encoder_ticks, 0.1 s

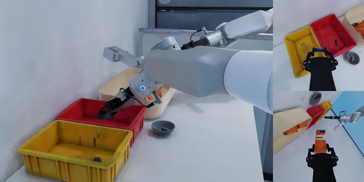R joints 60 70 -79 -91 -72 -10 -29, 534 -195 217, 61 77 -18, -53 57 62, 53. L joints -70 41 77 -81 -82 38 19, 640 157 125, 69 -24 -68, -38 -92 -7, 40. Camera 339 814 453, 30 -89 -35, -95 -32 0
2734,2841,1149,1018,1229,1937,1713,53,1248,2509,2924,1128,1113,2484,2268,40

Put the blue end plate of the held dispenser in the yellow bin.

2734,2841,1149,1018,1229,1937,1713,12,1271,2500,2902,1186,1113,2471,2262,0
